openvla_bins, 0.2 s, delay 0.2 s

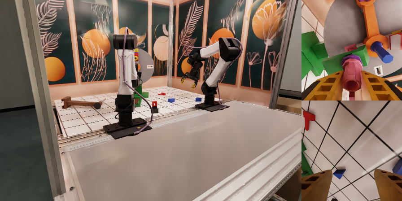R 274 -110 1244, -36 83 42, 88 45 -15, 63. L -102 -165 1153, 0 -28 96, 29 -92 -26, 22. Camera 328, 0 -96 -26

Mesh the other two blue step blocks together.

140 128 129 115 138 124 171 128 128 128 128 128 128 32
